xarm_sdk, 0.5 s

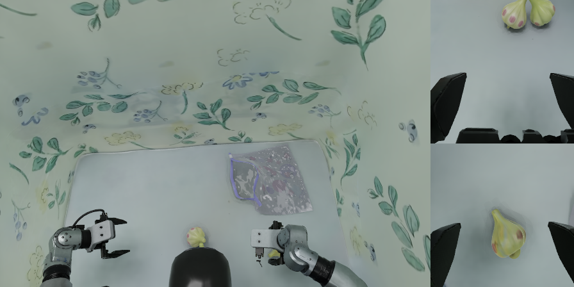R 176 -185 111, 4 21 -98, 99 -16 1, 82. L 213 250 156, 15 -74 -66, -98 -18 -2, 78. Camera 17 -23 1070, 48 -1 -88, -4 -100 -2
right.set_servo_cartesian([176.2, -185.3, 110.8, 179.3, -12.1, 81.1])
right.set_gripper_position(849)
left.set_servo_cartesian([212.9, 249.5, 155.7, -178.2, -48.8, -81.2])
left.set_gripper_position(810)

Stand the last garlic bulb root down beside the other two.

right.set_servo_cartesian([171.0, -197.4, 94.9, 178.7, 1.1, 95.4])
right.set_gripper_position(850)
left.set_servo_cartesian([213.0, 249.7, 155.9, -178.2, -48.8, -81.2])
left.set_gripper_position(818)
